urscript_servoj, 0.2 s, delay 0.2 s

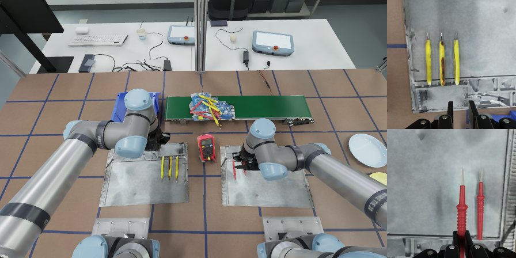R joints 98 -91 134 -132 -90 188, 359 -187 71, 0 0 -100, -1 100 0, 10. L joints -94 -83 -120 -68 90 175, 397 205 183, -1 0 -100, 0 100 0, 22. Camera 48 39 930, 50 1 -87, -1 -100 -1
servoj([1.7077, -1.5959, 2.3326, -2.3038, -1.5741, 3.2731]) # right
rq_move(226) # right
servoj([-1.6470, -1.4401, -2.0875, -1.1948, 1.5787, 3.0616]) # left
rq_move(191) # left

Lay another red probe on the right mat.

servoj([1.7079, -1.5919, 2.3452, -2.3212, -1.5745, 3.2764]) # right
rq_move(255) # right
servoj([-1.6469, -1.4412, -2.0887, -1.1949, 1.5786, 3.0610]) # left
